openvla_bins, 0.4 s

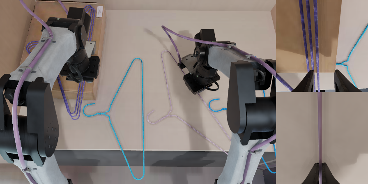R 200 -14 896, -1 36 93, 87 -45 19, 3. L -161 -39 793, 0 39 92, 100 7 -2, 25. Camera 836, 0 -38 -93

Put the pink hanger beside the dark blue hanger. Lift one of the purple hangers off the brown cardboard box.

127 125 122 128 128 128 0 128 132 139 128 128 128 67
